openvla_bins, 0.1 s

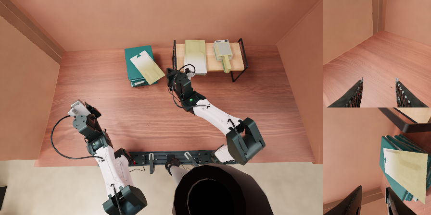R 35 -185 767, -37 -71 59, 13 59 79, 28. L -385 -6 723, -57 -64 52, 80 -58 17, 39. Camera 900, -2 -31 -95

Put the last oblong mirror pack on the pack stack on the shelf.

119 131 132 129 125 122 89 128 128 128 128 128 128 110
